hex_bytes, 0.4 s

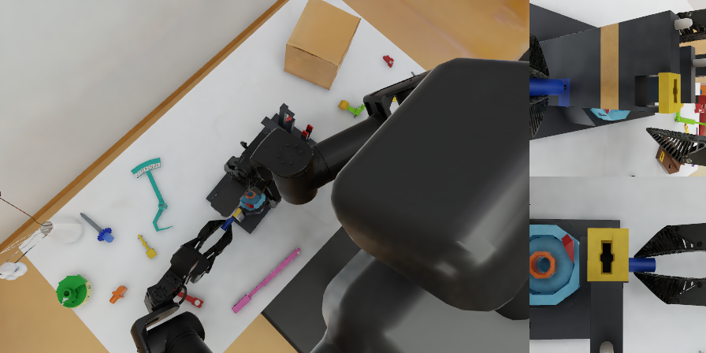R -36 947 153, -9 99 -12, -79 0 61, 95. L -103 982 67, 52 52 68, 79 1 -62, 16. Camera 1049, 0 98 20, 100 0 0

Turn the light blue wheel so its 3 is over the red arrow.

80A7FB88D8027FE8040007F68017F07FE7FE7FDF52
